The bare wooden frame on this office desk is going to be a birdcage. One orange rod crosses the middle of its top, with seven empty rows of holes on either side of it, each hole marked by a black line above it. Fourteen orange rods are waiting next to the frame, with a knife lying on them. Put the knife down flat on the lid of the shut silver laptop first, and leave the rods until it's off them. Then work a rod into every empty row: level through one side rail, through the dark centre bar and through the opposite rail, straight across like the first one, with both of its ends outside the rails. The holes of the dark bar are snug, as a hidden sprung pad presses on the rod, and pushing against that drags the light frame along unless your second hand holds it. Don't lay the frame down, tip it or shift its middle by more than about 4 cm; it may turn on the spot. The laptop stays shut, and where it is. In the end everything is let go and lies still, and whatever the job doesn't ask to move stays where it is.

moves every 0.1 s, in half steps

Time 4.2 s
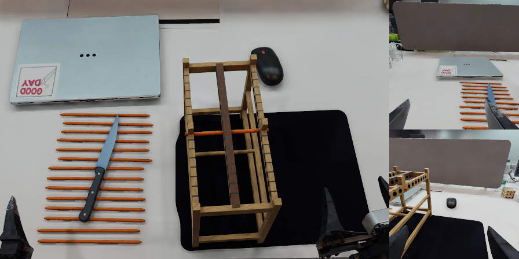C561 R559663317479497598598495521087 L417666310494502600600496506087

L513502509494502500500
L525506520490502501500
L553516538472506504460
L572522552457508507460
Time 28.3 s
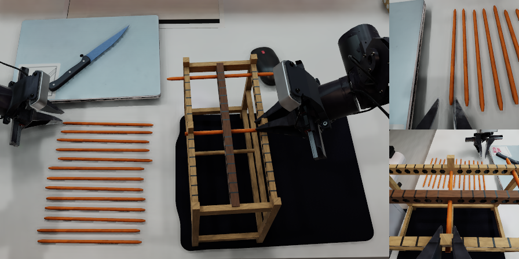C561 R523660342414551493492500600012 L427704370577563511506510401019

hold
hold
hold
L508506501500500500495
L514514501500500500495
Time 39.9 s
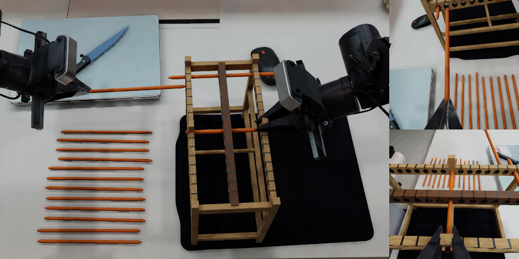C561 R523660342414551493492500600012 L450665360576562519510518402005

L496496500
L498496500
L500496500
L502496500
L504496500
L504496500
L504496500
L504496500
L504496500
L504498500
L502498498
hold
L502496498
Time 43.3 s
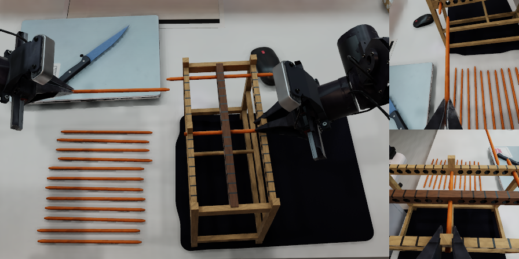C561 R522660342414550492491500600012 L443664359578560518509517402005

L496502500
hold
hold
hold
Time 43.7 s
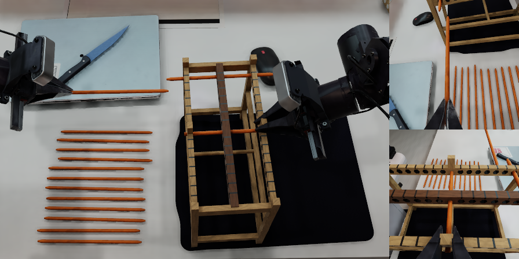C561 R522660342414551493491500600012 L442664359577561518509517402005

hold
hold
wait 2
L498500502501504490496
L496502504502508478496
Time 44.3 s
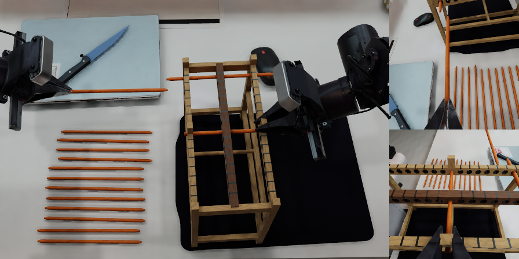C561 R522660342414551493491500600012 L442664359579559518509518402005

L512502503502508480496
L532502500499506488496
L540494503500504494496
L534494503
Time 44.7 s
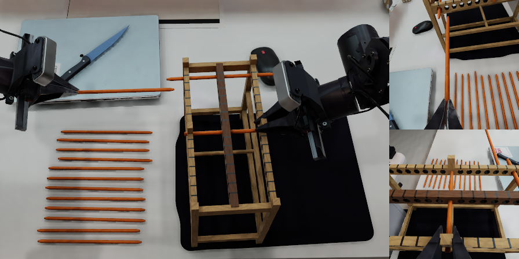C561 R522660342414551493491500600012 L446665359582555516507517402005

L522492502
L514494501
L510494501
L508496501
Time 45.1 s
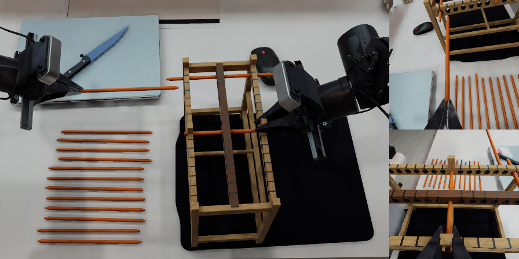C561 R522660342414551493491500600012 L447665360582555516508517402005

L508496499
L506496498
L506494498
L504494500
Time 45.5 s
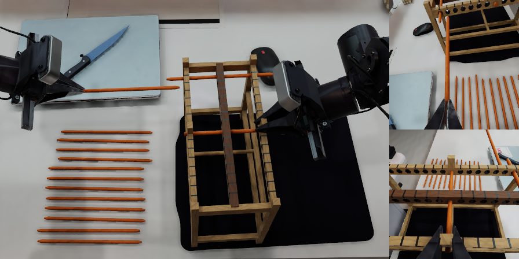C561 R522660342414551493491500600012 L447664360582554516508517402005

L504496500
hold
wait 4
L502500500
L504500500
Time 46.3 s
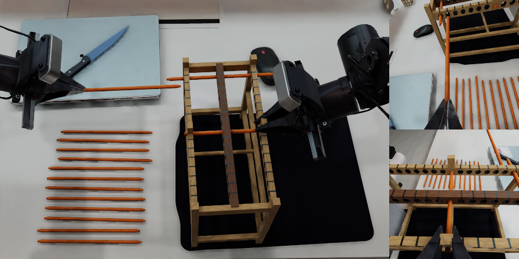C561 R522660342414551493491500600012 L448664360583554516508517402005

L506500500
L506500500
L504500500
L504500500
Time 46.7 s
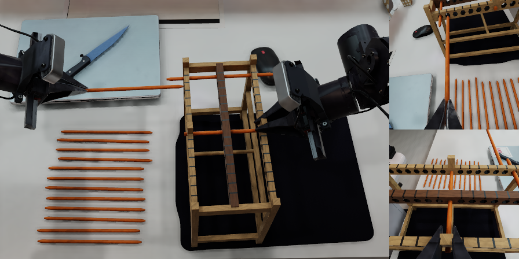C561 R522660342414551493491500600012 L449664360583554516508517402005

L504498500
L504500500
L504500500
L504500500
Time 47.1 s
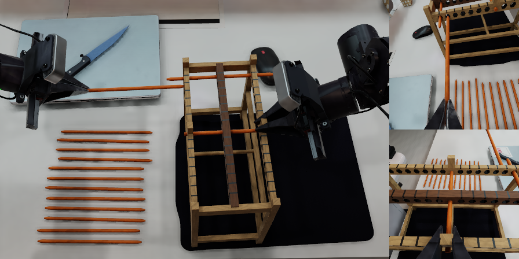C561 R522660342414551493491500600012 L450664360583553516508517402005

L504500500
L504500500
L504500502
hold
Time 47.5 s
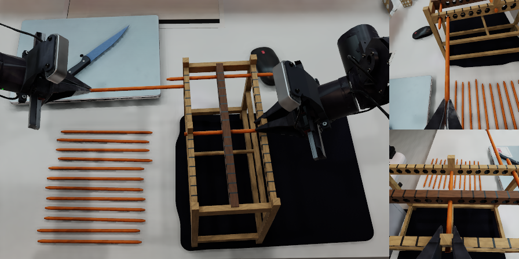C561 R522660342414551493491500600012 L450664360583553516508517402005

hold
hold
hold
hold
hold
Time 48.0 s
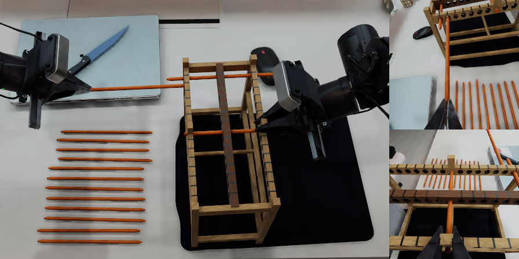C561 R522660342414551493491500600012 L451664360583553516508517402005

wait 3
L512502499
L526500500
L542500503
L550502506
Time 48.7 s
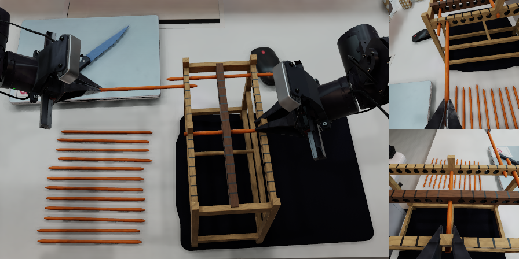C561 R522660342414551493491500600012 L456664360583553516508518402005

L548502506
L544502505
L538502505
L538502505
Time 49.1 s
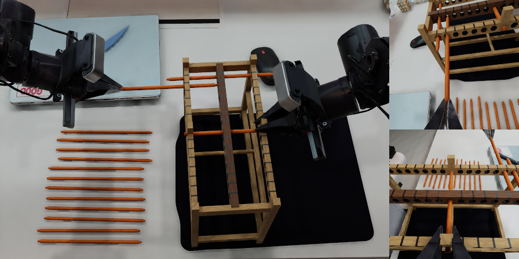C561 R523660342414551493491500600012 L465664361583553516508517402005

L542502505
L546500506
L556500504
L560500505
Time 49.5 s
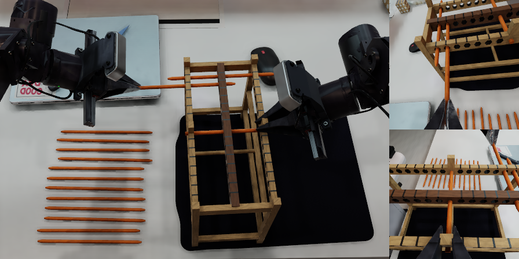C561 R523660342414551493492500600012 L473664361583554516508517402005

L560500505
L560502505
L560502507
L562502507
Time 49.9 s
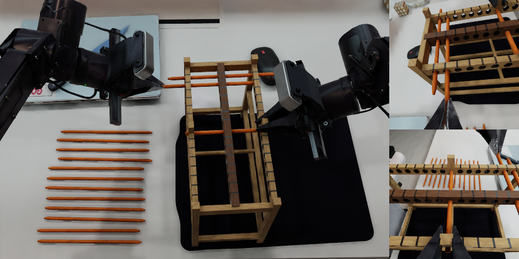C561 R523660342414551493492500600012 L483664362582555517508517402005

L552502506
L540502505
L522502504
L512502503
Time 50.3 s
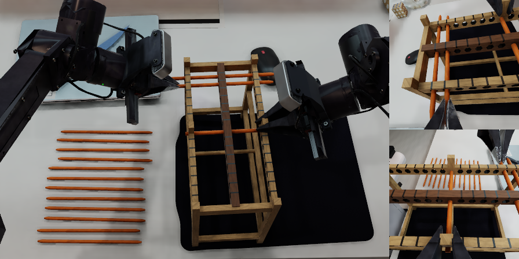C561 R523660342414551493492500600012 L488664362582555517508517402005

L508502503
L508502503
L508502503
L508502503
L506500502
L504500502
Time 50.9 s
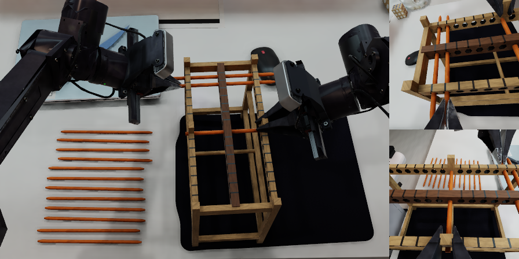C561 R523660342414551493492500600012 L489664363582554516508517402005

hold
hold
hold
L500500500500500500514
L500500500500500500507
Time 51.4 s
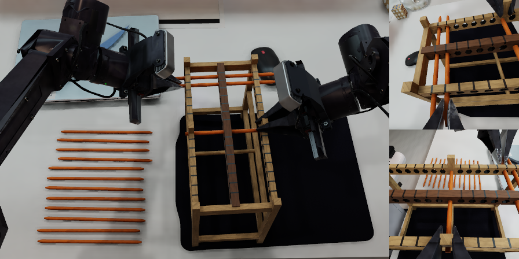C561 R523660342414551493492500600012 L490664363582554516508518402011

hold
L496500502
L496500502
L496500502
hold
L482500499
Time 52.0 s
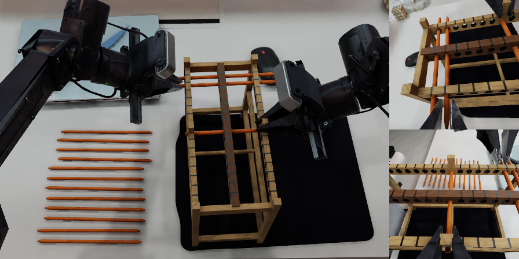C561 R523660342414551493492500600012 L490664363583554516508518402012

L468500498
L438510495
L416514493
L394534494494504504507
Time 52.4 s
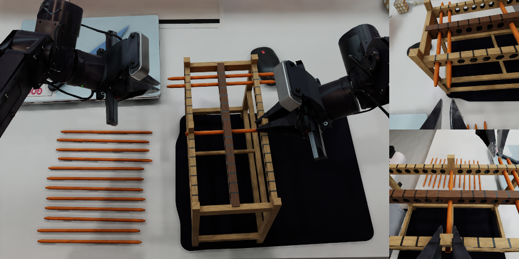C561 R523660342414551493492500600012 L477666363582554516509516402013

L384552495490506505507
L382570495485508507505
L382578495483508507500
L388578493484510505500
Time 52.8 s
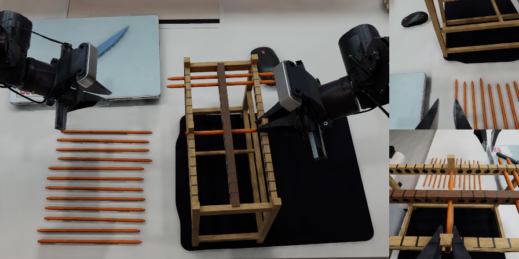C561 R523660342414551493492500600012 L454679365580559510506508401019

L392578492484510505500
L398582490488508503500
L402584490492506503500
L420578492496506504500
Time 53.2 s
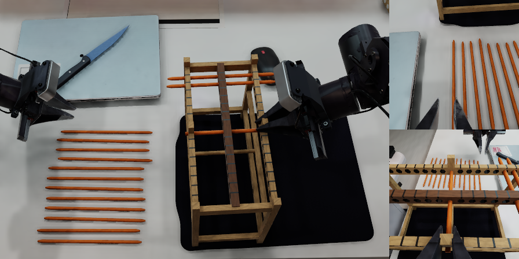C561 R523660342414551493492500600012 L434695366580560505504503400019

L440568491498504504500
L469548492
L487534493
L496518494
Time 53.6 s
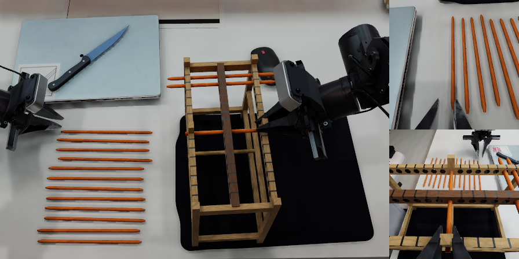C561 R523660342414551493492500600012 L428703365580560505503504400019

L499512492
L501506490
L501506490
L501504492
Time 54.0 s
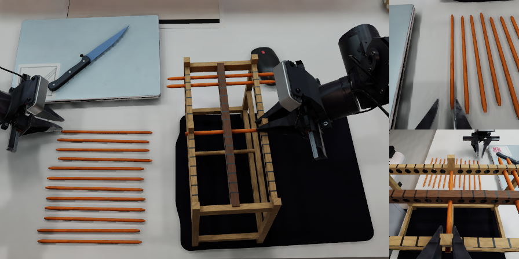C561 R523660342414551493492500600012 L428704365580560505503504400019

L501502492
L501502492
L500502494
hold
